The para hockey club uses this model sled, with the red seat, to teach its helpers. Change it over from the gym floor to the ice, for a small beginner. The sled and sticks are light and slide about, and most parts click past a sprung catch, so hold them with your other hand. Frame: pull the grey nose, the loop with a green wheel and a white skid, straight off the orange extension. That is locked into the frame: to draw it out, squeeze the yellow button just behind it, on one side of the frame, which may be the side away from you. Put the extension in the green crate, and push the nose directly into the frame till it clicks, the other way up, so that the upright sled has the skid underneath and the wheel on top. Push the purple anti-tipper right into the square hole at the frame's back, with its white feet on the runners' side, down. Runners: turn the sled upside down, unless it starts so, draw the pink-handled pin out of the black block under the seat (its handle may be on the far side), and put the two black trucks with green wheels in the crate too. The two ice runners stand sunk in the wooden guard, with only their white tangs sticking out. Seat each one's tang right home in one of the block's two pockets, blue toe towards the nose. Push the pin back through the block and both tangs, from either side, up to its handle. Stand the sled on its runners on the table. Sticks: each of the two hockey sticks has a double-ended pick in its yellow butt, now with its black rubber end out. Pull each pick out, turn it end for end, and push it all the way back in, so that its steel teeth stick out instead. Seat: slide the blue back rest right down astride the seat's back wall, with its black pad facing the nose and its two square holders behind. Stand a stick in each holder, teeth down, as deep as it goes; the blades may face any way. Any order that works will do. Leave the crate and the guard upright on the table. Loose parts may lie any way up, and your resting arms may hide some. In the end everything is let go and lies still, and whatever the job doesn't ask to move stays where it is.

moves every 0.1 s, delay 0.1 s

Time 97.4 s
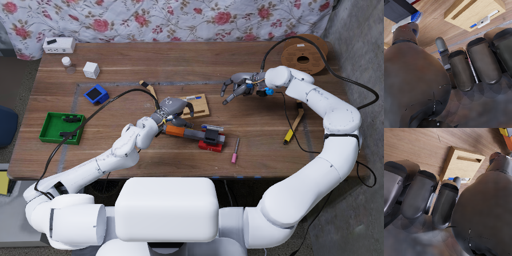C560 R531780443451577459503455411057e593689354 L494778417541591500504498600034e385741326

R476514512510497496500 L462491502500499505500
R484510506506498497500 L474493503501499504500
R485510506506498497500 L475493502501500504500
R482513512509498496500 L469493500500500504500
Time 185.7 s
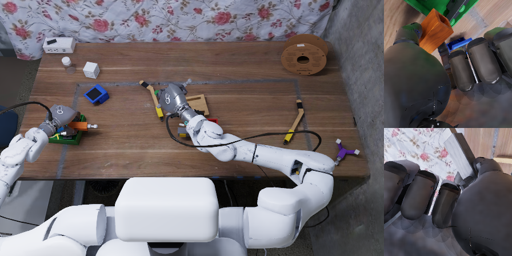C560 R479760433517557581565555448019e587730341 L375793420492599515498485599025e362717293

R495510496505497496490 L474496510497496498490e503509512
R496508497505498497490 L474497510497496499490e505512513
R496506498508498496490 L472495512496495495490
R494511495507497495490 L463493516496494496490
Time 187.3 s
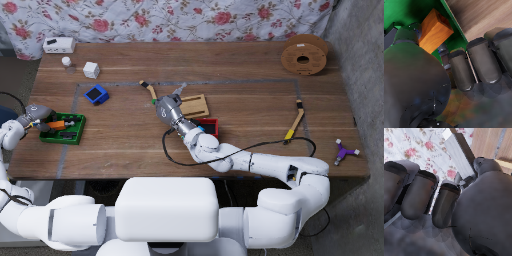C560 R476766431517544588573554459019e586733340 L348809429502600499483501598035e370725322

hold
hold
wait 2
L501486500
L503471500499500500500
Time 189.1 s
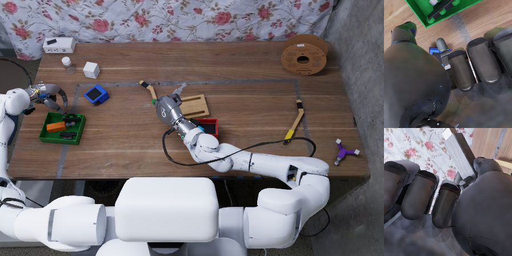C560 R476766431517544588573554459019e586733340 L371780433517596477477527594037e367721319

L524484508497499497500
L530484506495498496500
L536480508494499495500
L526485506496500496500
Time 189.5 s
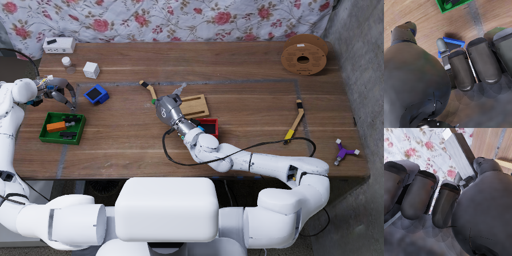C560 R476766431517544588573554459019e586733340 L381774434523593470476535590037e369721324

L527486507497499496500
L531486506495498496500
L538484507495499496500
L527487506497500497500e502493511
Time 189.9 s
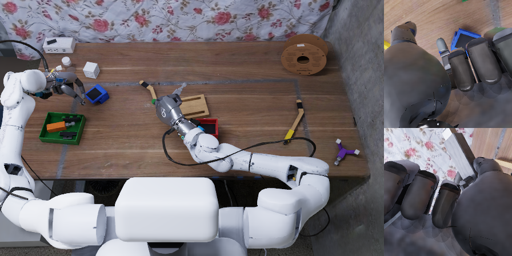C560 R476766431517544588573554459019e586733340 L392769436529589464475543587037e371721329

L527490505497500497500e501492510
L529491504495499498500
L538489504495500497500
L528491504498500498500
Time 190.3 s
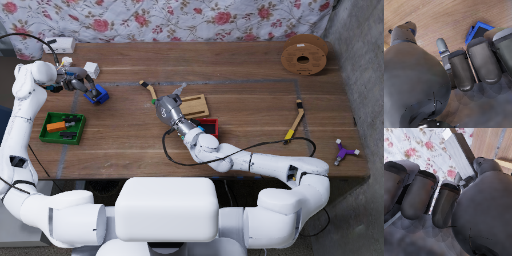C560 R476766431517544588573554459019e586733340 L404766438533585459476549584037e373720334

L527492504498500498505
L532493504496499497505e504492513
L540492505496499496500e505490516
L525494503
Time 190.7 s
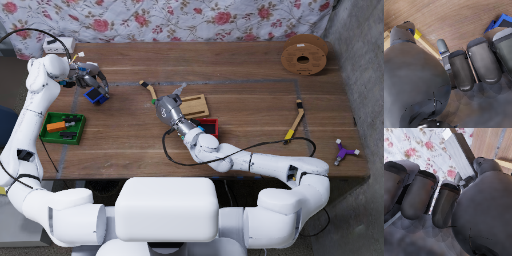C560 R476766431517544588573554459019e586733340 L416763439537582456477554581041e376719339

L527494503498500498500
L533493503496500497500
L539492504496500497500e510492519
L528493504497500498500e505489513
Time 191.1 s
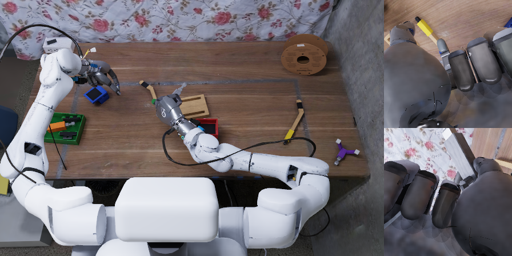C560 R476766431517544588573554459019e586733340 L429761440541578452478559577041e379718345

L525494503497500499505
L531493504496499498505
L539493503496499497500
L527494503498499498500e507490512
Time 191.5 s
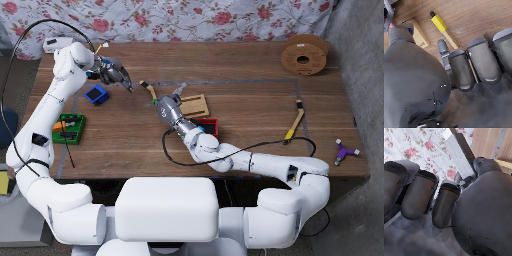C560 R476766431517544588573554459019e586733340 L440759442544574449478564574045e383715351

L527494503498500498500e506487513
L528493504497499499500
L537492504496499497500
L527494502497500498500
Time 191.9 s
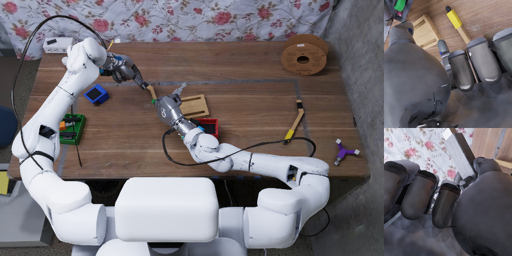C560 R476766431517544588573554459019e586733340 L452757443547570446479568570045e388712356

L526494503497500498505e512489513
L530494504496499497505e514486515
L531494504497499498500
L526495503497499499500
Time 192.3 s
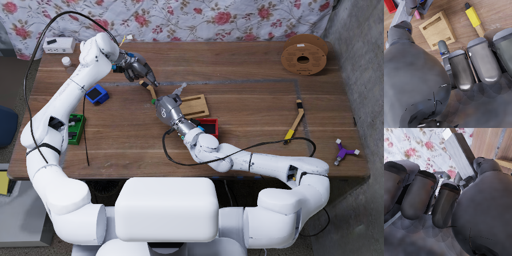C560 R476766431517544588573554459019e586733340 L463755444551565444481572567049e393709361

L521499499
L516502497
L512504496499500499500
L511505495e499496501
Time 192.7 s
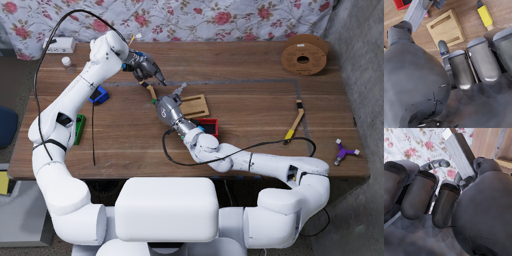C560 R476766431517544588573554459019e586733340 L470755443551564443481574565049e397709363

L509504496e498495501
L504503498
L505501498
L507502497
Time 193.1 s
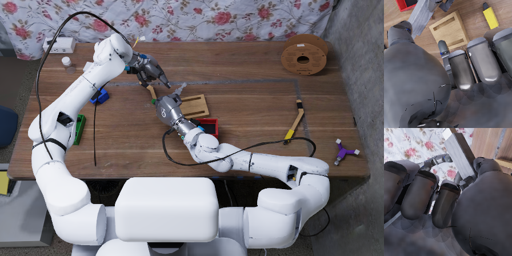C560 R476766431517544588573554459019e586733340 L473756442552563442482574565049e397708364

L508503497499500499500
L505503497
L502501498
hold
